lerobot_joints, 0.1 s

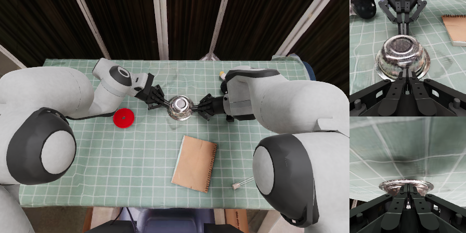R joints 2 38 -2 -115 79 127 -11, 581 -104 27, 13 78 -62, -99 16 0, 2. L joints 7 46 -14 -100 -51 125 90, 598 32 35, -15 -76 -63, -98 19 0, 1. Camera 226 -18 826, 37 1 -93, 3 -100 0
{"right_j1.pos": 2.2, "right_j2.pos": 37.9, "right_j3.pos": -2.1, "right_j4.pos": -115.2, "right_j5.pos": 79.2, "right_j6.pos": 126.8, "right_j7.pos": -11.0, "right_grip.pos": 2, "left_j1.pos": 6.6, "left_j2.pos": 46.4, "left_j3.pos": -14.1, "left_j4.pos": -100.0, "left_j5.pos": -51.1, "left_j6.pos": 124.6, "left_j7.pos": 89.6, "left_grip.pos": 1}

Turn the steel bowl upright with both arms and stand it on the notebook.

{"right_j1.pos": 3.7, "right_j2.pos": 38.8, "right_j3.pos": -1.2, "right_j4.pos": -114.4, "right_j5.pos": 80.8, "right_j6.pos": 129.5, "right_j7.pos": -9.8, "right_grip.pos": 0, "left_j1.pos": 5.4, "left_j2.pos": 49.2, "left_j3.pos": -14.9, "left_j4.pos": -97.6, "left_j5.pos": -52.1, "left_j6.pos": 126.3, "left_j7.pos": 89.5, "left_grip.pos": 0}
